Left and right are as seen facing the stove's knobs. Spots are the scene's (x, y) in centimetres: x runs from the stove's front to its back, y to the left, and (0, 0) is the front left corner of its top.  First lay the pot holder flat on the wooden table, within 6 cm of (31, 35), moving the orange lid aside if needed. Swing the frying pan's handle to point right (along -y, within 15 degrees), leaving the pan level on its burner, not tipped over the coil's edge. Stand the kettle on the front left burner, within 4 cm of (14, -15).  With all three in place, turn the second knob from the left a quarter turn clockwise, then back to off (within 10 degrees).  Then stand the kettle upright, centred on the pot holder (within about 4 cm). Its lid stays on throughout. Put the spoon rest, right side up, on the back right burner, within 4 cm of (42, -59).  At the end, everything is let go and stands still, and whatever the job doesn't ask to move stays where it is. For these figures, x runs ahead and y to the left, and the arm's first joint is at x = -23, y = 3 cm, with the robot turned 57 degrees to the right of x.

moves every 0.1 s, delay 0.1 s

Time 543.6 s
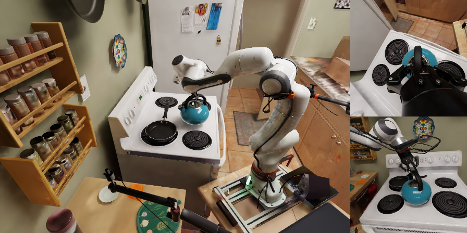C536 R538663525538585538532526409029e609584430

R498485461500508498490
R498484459500508498490
R499484457500510498490
R499484452500511498490
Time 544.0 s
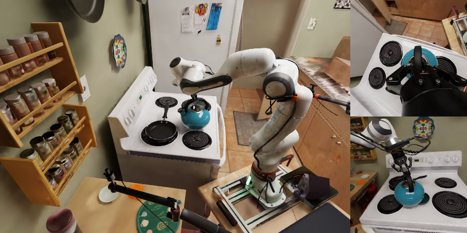C536 R539664513542585533522526406029e609584426

R498484461500508498490
R498484459500508498490
R499484456500509498490
R500484451500511498490
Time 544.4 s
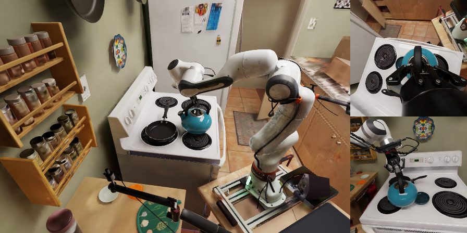C536 R539664503545585528512526404029e610584423

R499484460500507498490
R498485458500507498490
R499486458500508498490
R499487457499508498490
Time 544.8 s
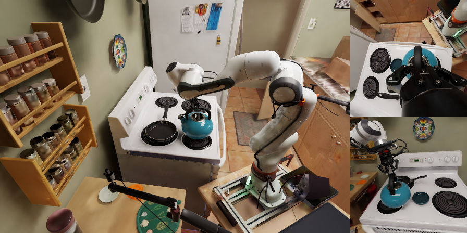C536 R540664492548585523501526403029e611584419

R499486466499505498490
R498492477499502498490
R498496486
R498500490
